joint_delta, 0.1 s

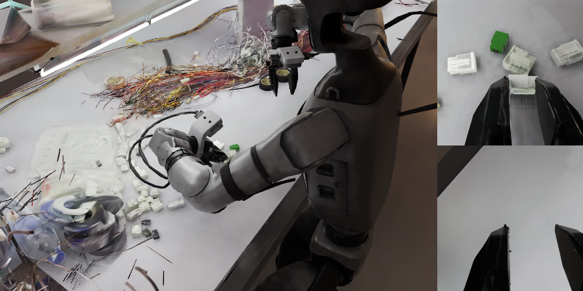R joints -69 -85 70 9 28 -38 89, 203 -212 109, -30 29 -91, 70 71 -1, 36. L joints -54 37 -49 23 -19 1 -73, 253 -5 23, -29 -76 -58, -94 35 2, 19. Camera -156 624 656, 43 -65 -63, -83 -55 0

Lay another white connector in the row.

R500500500500500500500499 L468529512420473572485488
